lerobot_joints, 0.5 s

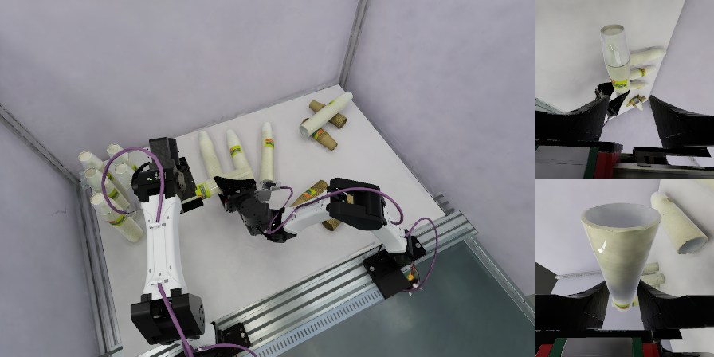R joints 58 124 71 49 54 101, 400 112 172, 100 6 -5, -5 12 -99, 46. L joints -15 94 100 -69 -7 -102, 376 194 261, 47 -1 -88, 88 -2 47, 80. Camera -98 181 1002, 47 -22 -86, -43 -90 0
{"right_j1.pos": 58.3, "right_j2.pos": 124.5, "right_j3.pos": 71.1, "right_j4.pos": 49.1, "right_j5.pos": 54.4, "right_j6.pos": 100.9, "right_grip.pos": 54, "left_j1.pos": -15.1, "left_j2.pos": 93.5, "left_j3.pos": 99.7, "left_j4.pos": -69.0, "left_j5.pos": -6.9, "left_j6.pos": -101.7, "left_grip.pos": 94}

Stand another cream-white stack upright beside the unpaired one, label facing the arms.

{"right_j1.pos": 58.3, "right_j2.pos": 123.9, "right_j3.pos": 71.6, "right_j4.pos": 51.9, "right_j5.pos": 55.3, "right_j6.pos": 99.6, "right_grip.pos": 37, "left_j1.pos": -15.5, "left_j2.pos": 94.0, "left_j3.pos": 100.2, "left_j4.pos": -72.3, "left_j5.pos": -8.5, "left_j6.pos": -102.3, "left_grip.pos": 93}
